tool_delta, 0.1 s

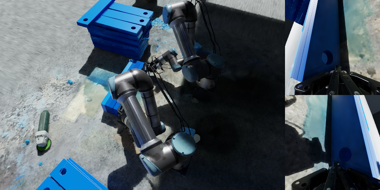R 29 1177 1042, -75 65 -10, -65 -70 29, 0. L -162 1178 613, -42 65 63, 65 71 -29, 0. Camera 1212, 0 83 55, 100 0 0

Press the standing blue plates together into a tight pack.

R499502503500500500499 L499496502500500500501
